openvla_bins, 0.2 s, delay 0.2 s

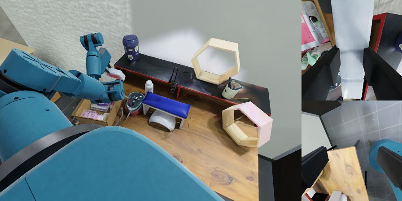R 557 456 448, 17 47 87, -63 73 -27, 72. L -296 -217 1021, 15 29 94, 36 -91 22, 28. Base. Head 43 50. Camera 886, 1 -64 -77

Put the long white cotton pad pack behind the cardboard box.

128 128 128 128 128 128 255 130 127 130 129 129 129 76 128 128 128 128 128
